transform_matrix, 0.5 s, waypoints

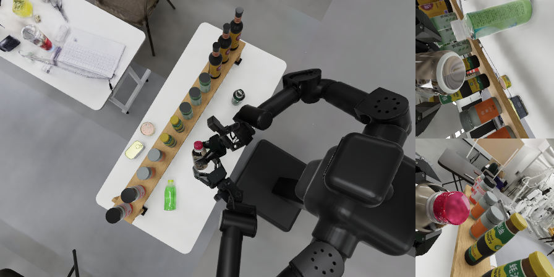R 456 150 254, 52 75 -41, 43 -64 -64, 65. L 433 162 234, 91 -29 -30, 39 84 38, 88. Camera 397 176 1124, 7 -12 -99, -86 -51 0
right matrix: 0.742 0.428 0.516 0.456 -0.154 -0.640 0.753 0.150 0.652 -0.638 -0.409 0.254; gripper: 0.065
left matrix: -0.144 0.388 0.911 0.433 0.459 0.841 -0.285 0.162 -0.877 0.377 -0.299 0.234; gripper: 0.088

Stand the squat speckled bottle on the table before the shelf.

right matrix: 0.735 0.425 0.528 0.448 -0.159 -0.649 0.744 0.142 0.659 -0.631 -0.409 0.250; gripper: 0.042
left matrix: -0.218 0.342 0.914 0.375 0.385 0.891 -0.242 0.188 -0.897 0.299 -0.326 0.252
